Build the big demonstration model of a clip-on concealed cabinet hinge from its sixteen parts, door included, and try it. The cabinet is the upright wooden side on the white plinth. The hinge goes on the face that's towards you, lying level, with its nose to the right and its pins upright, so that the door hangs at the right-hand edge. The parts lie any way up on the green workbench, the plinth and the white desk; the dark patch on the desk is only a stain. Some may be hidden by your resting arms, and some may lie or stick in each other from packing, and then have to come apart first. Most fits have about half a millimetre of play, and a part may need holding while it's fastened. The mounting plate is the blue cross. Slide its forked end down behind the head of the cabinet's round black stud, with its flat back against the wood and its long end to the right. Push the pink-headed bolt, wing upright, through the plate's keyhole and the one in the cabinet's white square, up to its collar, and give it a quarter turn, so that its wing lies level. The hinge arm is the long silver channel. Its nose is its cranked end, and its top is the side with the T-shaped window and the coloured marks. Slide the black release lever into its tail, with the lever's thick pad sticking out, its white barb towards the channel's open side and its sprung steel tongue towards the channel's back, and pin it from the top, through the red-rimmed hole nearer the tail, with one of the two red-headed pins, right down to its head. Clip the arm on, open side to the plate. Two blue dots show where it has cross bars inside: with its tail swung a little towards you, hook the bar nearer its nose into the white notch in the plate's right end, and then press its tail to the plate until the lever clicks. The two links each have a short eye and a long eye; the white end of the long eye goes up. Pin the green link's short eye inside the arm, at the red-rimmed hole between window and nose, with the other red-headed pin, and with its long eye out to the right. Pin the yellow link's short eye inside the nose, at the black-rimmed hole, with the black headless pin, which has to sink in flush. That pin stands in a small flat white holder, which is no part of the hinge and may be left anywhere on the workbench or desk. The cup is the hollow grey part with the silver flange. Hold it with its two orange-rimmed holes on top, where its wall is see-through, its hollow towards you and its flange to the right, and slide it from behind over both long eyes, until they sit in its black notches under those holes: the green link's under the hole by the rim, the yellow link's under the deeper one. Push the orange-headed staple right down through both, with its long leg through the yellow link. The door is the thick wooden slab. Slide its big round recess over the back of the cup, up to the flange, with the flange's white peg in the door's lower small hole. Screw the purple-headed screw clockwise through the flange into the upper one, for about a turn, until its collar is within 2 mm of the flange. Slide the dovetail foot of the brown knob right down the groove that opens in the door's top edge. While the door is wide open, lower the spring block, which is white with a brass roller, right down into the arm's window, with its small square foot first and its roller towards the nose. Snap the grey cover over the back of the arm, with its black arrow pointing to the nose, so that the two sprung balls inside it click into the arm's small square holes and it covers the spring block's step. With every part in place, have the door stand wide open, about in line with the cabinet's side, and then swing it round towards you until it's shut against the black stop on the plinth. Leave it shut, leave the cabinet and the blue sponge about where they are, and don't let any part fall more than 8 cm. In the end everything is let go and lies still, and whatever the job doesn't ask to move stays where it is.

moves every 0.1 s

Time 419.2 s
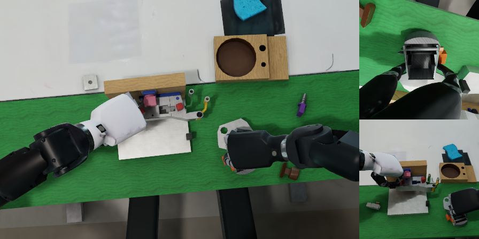C583 R538793269493596526405502468053e610716244 L474762277491599488586514549000e401725232

R498508500e489489507
R496503504
R493499506
R496500503
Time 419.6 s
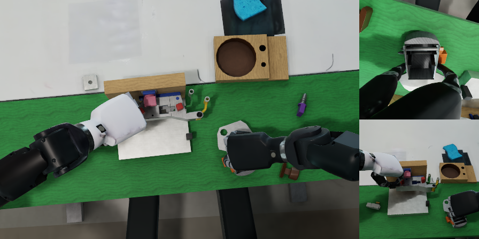C583 R538796269494596526405502468053e608714246 L474762277491599488586514549000e401725232

R498500502e495494503
R498500502e495494503
R497497503
R498498503
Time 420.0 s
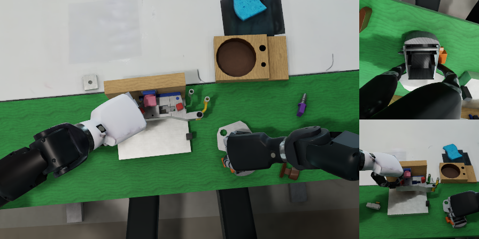C583 R538796268493596526405502468053e607712247 L474762277491599488586514549000e401725232

R499499503
R499499503
R498499503
R498499503
R499499502
R499499502
R499499502
R499499502
R499499502
R499499502
hold
R500502501
